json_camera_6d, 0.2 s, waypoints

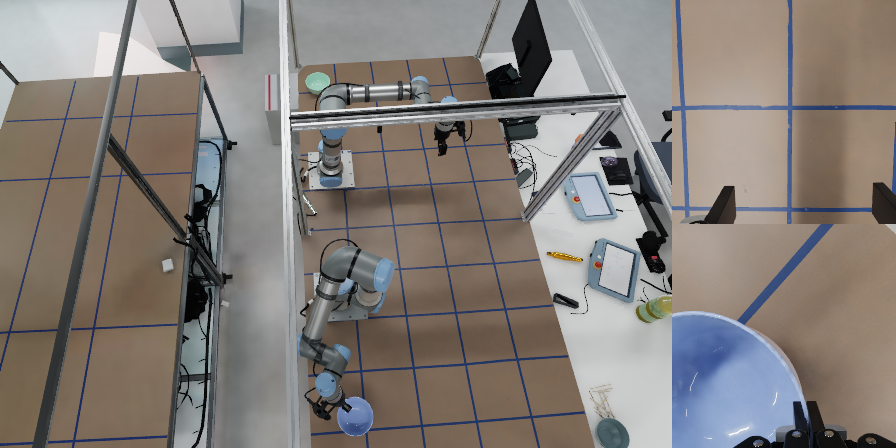R 25 758 1807, 21 58 79, -73 -44 52, 3. L 494 -368 2081, 6 43 90, 9 90 -43, 88. Camera 2051, -1 -45 -89
{"right": {"position": [0.025, 0.758, 1.807], "rotation": [-0.648, 0.686, -0.331, -0.733, -0.443, 0.517], "gripper": 0.003}, "left": {"position": [0.494, -0.368, 2.081], "rotation": [0.994, -0.107, -0.011, 0.091, 0.897, -0.432], "gripper": 0.088}}

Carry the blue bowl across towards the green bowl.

{"right": {"position": [0.103, 0.708, 1.794], "rotation": [-0.515, 0.770, -0.376, -0.825, -0.327, 0.461], "gripper": 0.000}, "left": {"position": [0.494, -0.368, 2.081], "rotation": [0.994, -0.107, -0.012, 0.091, 0.897, -0.432], "gripper": 0.088}}
